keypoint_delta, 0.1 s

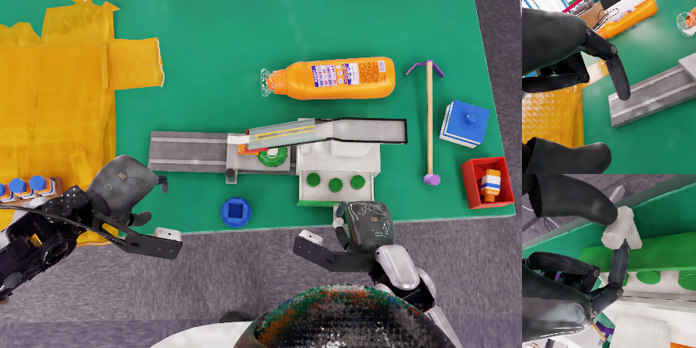R 161 952 135, -25 94 22, 3 -21 98, 16, tips 27 129 103, 34 121 149, 23 95 76, -2 102 77, -25 106 74. L -197 852 162, 16 99 1, -51 9 -86, 45, tips 48 -119 121, 48 -137 149, 20 -97 66, 0 -104 68, -17 -108 66. Camera 985, 0 97 24, 100 0 0

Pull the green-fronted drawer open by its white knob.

R499500479500499505499501493i500500500m500500500r500500500 L500500500498500495503499504t500500500i500501500r500500500
